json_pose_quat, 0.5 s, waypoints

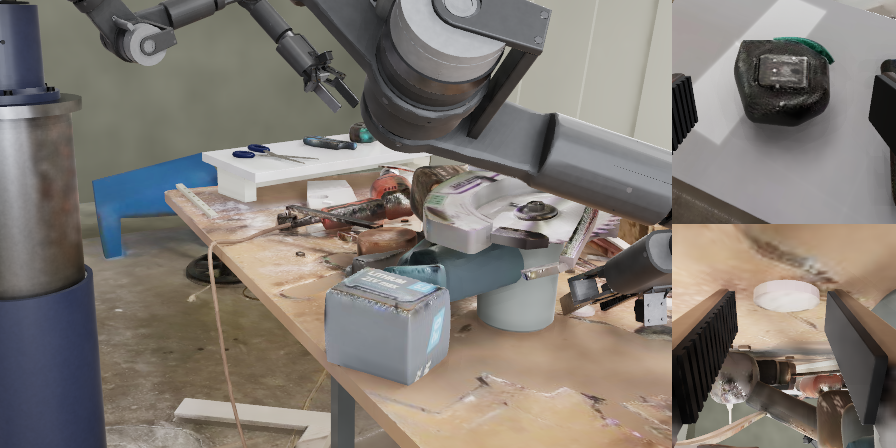R 573 -448 16, 19 79 -58, -97 24 0, 43. L 718 385 153, 40 -61 -68, -84 -53 -2, 74. Camera -109 -1064 348, 47 84 -26, 88 -48 0
{"right": {"position": [0.573, -0.448, 0.016], "rotation": [0.358, -0.550, 0.700, 0.282], "gripper": 0.043}, "left": {"position": [0.718, 0.385, 0.153], "rotation": [0.183, 0.801, -0.446, 0.354], "gripper": 0.074}}

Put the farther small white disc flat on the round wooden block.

{"right": {"position": [0.571, -0.444, 0.015], "rotation": [0.359, -0.550, 0.700, 0.281], "gripper": 0.044}, "left": {"position": [0.717, 0.384, 0.150], "rotation": [0.183, 0.802, -0.444, 0.355], "gripper": 0.075}}
